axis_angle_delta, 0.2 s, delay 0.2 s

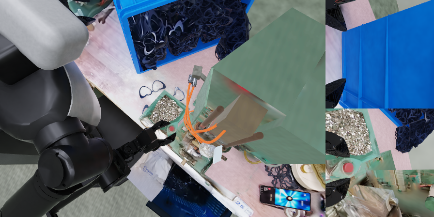R 266 -236 107, 83 -5 -56, -7 -100 -2, 43. L 267 341 254, 79 -21 -58, -26 -97 0, 92. Camera 152 -336 1059, 14 20 -97, 82 -57 0

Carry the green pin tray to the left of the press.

right position: 11.6 5.3 0.4; rotation: 0.04 -0.20 -0.98 8.0; gripper: 0.0
